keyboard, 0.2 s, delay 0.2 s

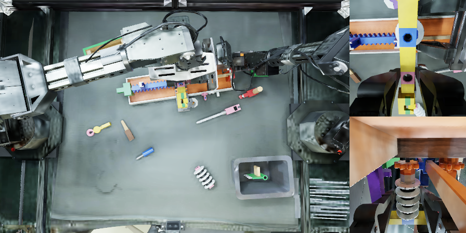R 10 624 190, -99 -2 -11, 11 0 -99, 40. L 13 569 135, 0 100 -3, 99 1 11, 20. Camera 717, 0 100 7, 100 0 0

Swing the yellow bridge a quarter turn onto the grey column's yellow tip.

R> x40 L> x4
